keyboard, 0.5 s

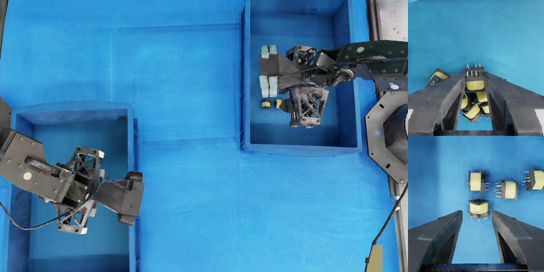R 194 741 238, -29 96 0, -1 0 100, 26. L -195 769 45, 0 100 0, -16 0 -99, 14. Camera 802, 4 98 21, 100 -4 0

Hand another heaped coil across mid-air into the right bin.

R> a31 r45 s10 k4 q7 j14 z5 L> d25 r57 w16 i12 e10 l8 x14
